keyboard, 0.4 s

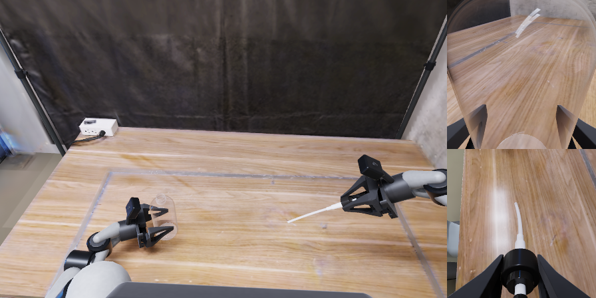R 303 542 420, -73 66 15, 17 -2 98, 29. L -156 722 490, 92 11 37, 38 -1 -93, 63. Camera 795, 1 67 75, 100 -2 0

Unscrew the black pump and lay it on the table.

R> d50 f78 w25 i6 e31 j12 x29 L> a53 f12 w35 q6 x41
